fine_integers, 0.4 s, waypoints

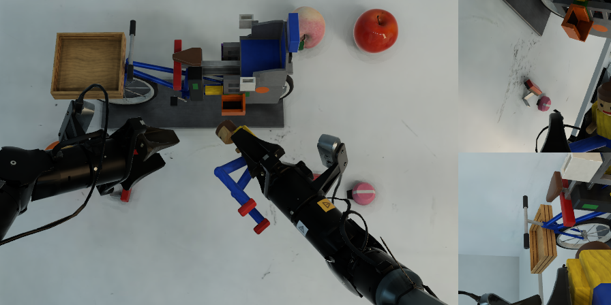R 380 -28 179, 75 63 -20, -4 -26 -96, 54. L 373 94 182, 40 -73 -56, 36 -43 82, 46. Camera 96 -8 934, 34 1 -94, 2 -100 0
38004,-2824,17921,-17265,6259,-7439,5355,37267,9390,18167,20704,6566,2298,4597

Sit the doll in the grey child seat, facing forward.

37650,-72,19403,-16298,6221,-6589,4102,37612,9074,20510,19673,6479,1479,5148
